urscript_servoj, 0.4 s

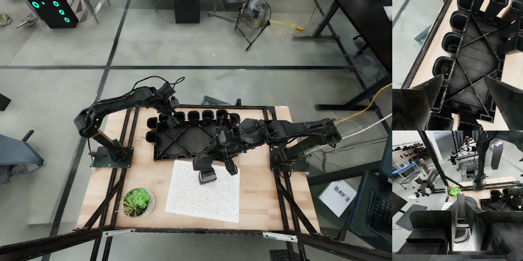R joints 10 85 91 -31 -5 14, -88 -17 377, -24 87 -42, 96 14 -25, 11. L joints 39 91 72 -48 13 14, 193 142 165, 6 -45 -89, -94 -33 11, 79. Camera -257 21 941, 43 1 -90, 2 -100 0
servoj([0.1737, 1.4847, 1.5838, -0.5326, -0.0793, 0.2439]) # right
rq_move(219) # right
servoj([0.6726, 1.5903, 1.2618, -0.8432, 0.2228, 0.2479]) # left
rq_move(4) # left

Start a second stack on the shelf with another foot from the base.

servoj([0.2932, 1.6080, 1.8565, -0.8810, -0.0155, 0.0445]) # right
rq_move(255) # right
servoj([0.6995, 1.9981, 1.6773, -1.1404, 0.0706, 0.5911]) # left
rq_move(1) # left
